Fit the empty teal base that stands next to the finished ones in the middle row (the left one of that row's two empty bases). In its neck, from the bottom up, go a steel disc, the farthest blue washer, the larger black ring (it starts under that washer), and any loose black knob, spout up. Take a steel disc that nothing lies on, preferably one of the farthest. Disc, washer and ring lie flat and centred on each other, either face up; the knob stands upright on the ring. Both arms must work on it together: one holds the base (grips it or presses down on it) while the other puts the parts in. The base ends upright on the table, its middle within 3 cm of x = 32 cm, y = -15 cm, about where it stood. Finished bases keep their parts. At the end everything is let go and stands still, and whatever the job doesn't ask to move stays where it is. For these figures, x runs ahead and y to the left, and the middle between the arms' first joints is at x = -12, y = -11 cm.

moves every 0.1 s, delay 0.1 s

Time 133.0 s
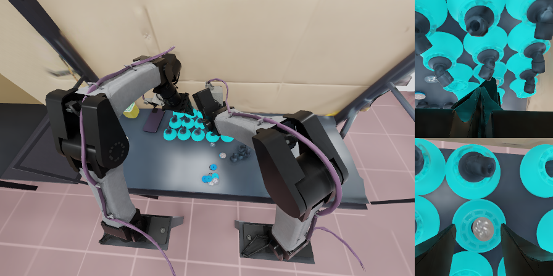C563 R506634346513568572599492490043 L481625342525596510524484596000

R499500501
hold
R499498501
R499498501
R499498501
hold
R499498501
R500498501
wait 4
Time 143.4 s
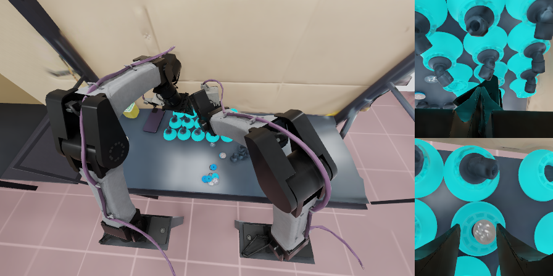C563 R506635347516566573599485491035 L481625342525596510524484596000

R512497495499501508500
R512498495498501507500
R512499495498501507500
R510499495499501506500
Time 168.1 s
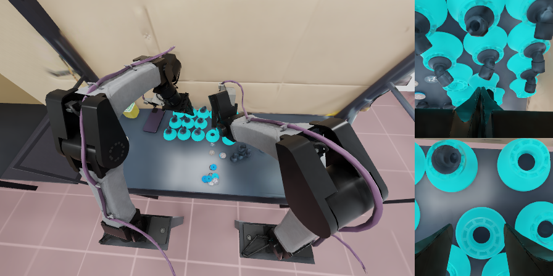C563 R514632344506566575600502491049 L481625342525596510524484596000

R504513489497500499500
R504513490497500499500
R503509492498500499489
R501504496499500499489
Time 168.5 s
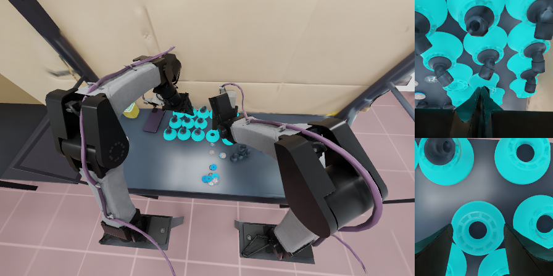C563 R515634342507568573600500491045 L481625342525596510524484596000

R500502498499500500493
R500501498
R500501498
R500501498
R500501498500500500506
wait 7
R499501500
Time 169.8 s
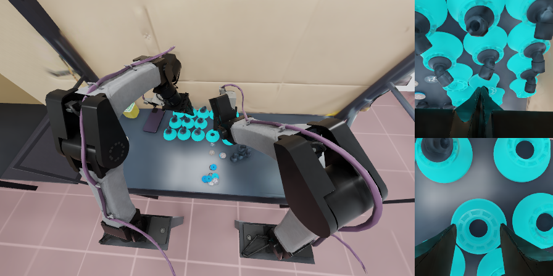C563 R515634342507568573600500491042 L481625342525596510524484596000

R497501502
R496501504
R495501507
R496500508
R495500510
R494500511
R493500512
R493500512
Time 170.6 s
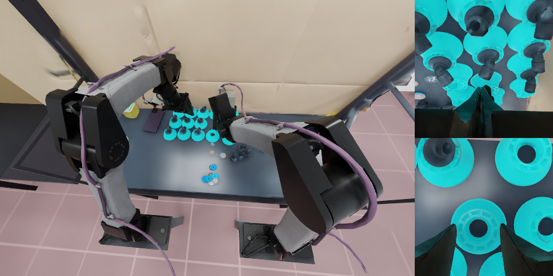C563 R514634343507568573600500490042 L481625342525596510524484596000

R494500511
R495500509
R495500507
R496500506
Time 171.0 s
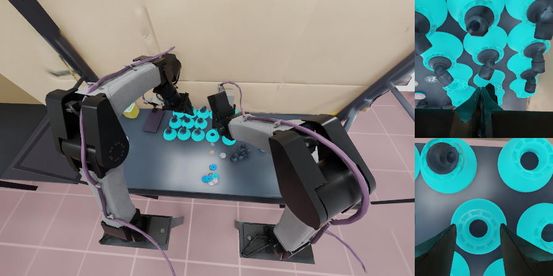C563 R514634345507568573600500490042 L481625342525596510524484596000

R496500506
R497500505
R497500504
R497500503
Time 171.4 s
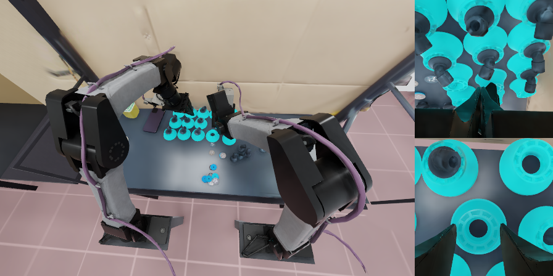C563 R513635346507568573599500490042 L481625342525596510524484596000

R498500501
R498500501
hold
hold
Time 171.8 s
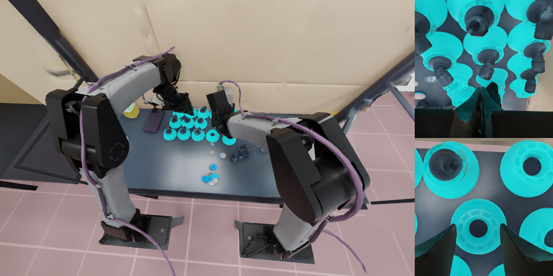C563 R513635346508568573599500490042 L481625342525596510524484596000

hold
hold
R499500500500500500517
R499500500500500500517
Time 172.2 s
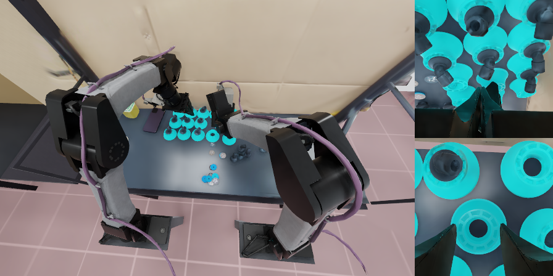C563 R513635346508568573599500490046 L481625342525596510524484596000

R499498500500499500512
R498492502
R498491503
R499491503
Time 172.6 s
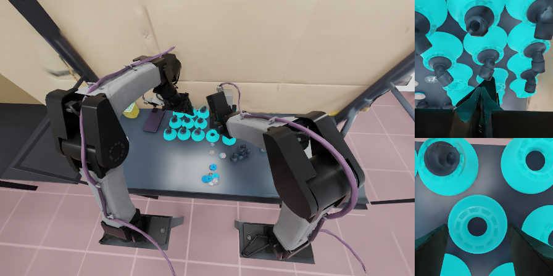C563 R513637345508570571599499490058 L481625342525596510524484596000

R499486502
R499481502
R498467500
R497452499504500501500
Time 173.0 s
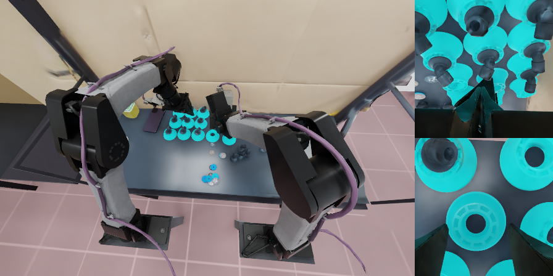C563 R514637344509572569599498490058 L481625342525596510524484596000

R492448490503503504500
R489452480501507506500
R489468473493515509480
R491479473487523511480
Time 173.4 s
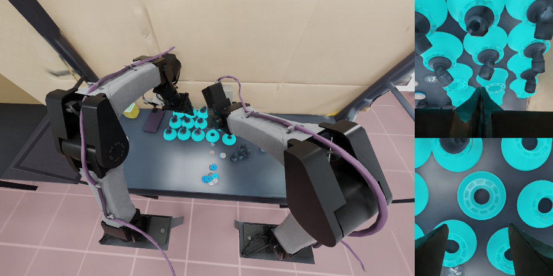C563 R510626335509578562599498488050 L481625342525596510524484596000

R492486479484529514488
R490491483483533516500
R488503482480533517500
R488512479477533517500
